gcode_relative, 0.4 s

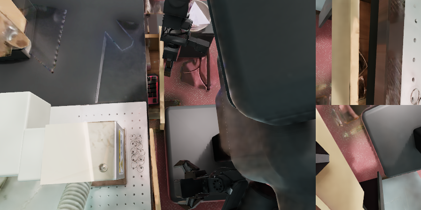R 124 -279 -116, 16 50 -85, 30 80 53, 0. L 126 151 -97, 62 3 -78, 5 -100 0, 107. Camera 184 101 686, -2 -29 -96, -100 5 0

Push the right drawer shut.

T1 G91 G1 X30.1 Y0.1 Z0.5 A0.0 B-0.2 C0.0 S0.0
